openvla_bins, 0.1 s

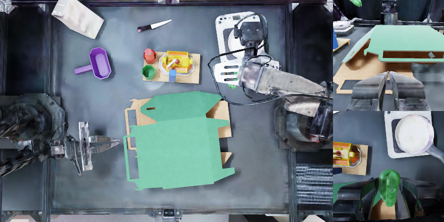R 190 -117 666, 0 -28 96, 100 -3 -1, 29. L -164 100 778, 98 -9 19, 11 99 -5, 0. Camera 852, -1 -4 -100

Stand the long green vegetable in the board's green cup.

117 123 125 138 127 129 64 128 128 128 128 128 128 0
